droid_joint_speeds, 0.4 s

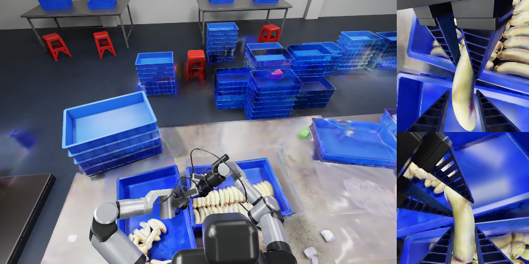R joints -73 -24 32 -58 -91 81 -138, 446 79 166, -12 75 -65, 98 -2 -20, 31. L joints -103 75 -99 -125 59 44 73, 439 115 170, 51 -31 -81, -86 -29 -43, 41. Camera -111 71 1253, 70 -4 -71, -7 -100 -1

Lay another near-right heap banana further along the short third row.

[0.12, -0.17, -0.06, -0.12, -0.01, 0.01, 0.03, 0.86, 0.11, 0.37, 0.11, -0.29, -0.06, 0.13, -0.07, 0.50]
